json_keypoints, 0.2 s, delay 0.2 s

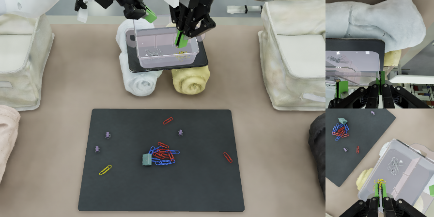R 572 -49 149, -21 25 -95, 76 65 0, 7. L 670 28 136, 5 -63 -77, 99 12 -4, 3. Camera 1 0 701, 57 -1 -82, 0 -100 1
{"right": {"points": [597.1, -78.6, 263.0, 561.4, -57.9, 149.5, 581.9, -40.4, 149.5]}, "left": {"points": [664.4, 104.5, 229.0, 681.3, 29.8, 135.9, 658.5, 27.0, 136.9]}}

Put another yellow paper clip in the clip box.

{"right": {"points": [596.3, -79.0, 249.9, 563.9, -56.3, 136.1, 579.2, -43.2, 136.1]}, "left": {"points": [664.4, 104.6, 229.0, 679.8, 29.7, 136.0, 659.9, 27.3, 136.8]}}
